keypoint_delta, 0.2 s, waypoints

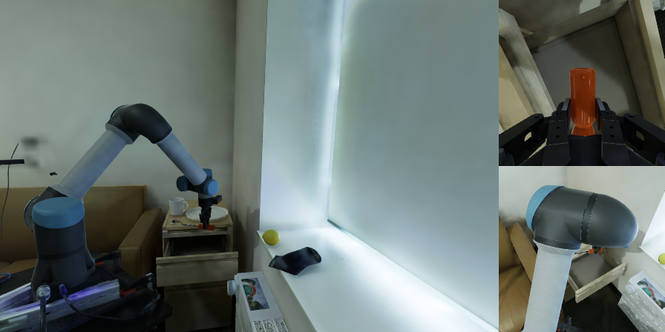R -229 488 1257, 0 100 0, -15 0 -99, 27. Camera 713, 0 13 99, 100 -1 0

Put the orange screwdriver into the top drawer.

R544515476492500473504500527
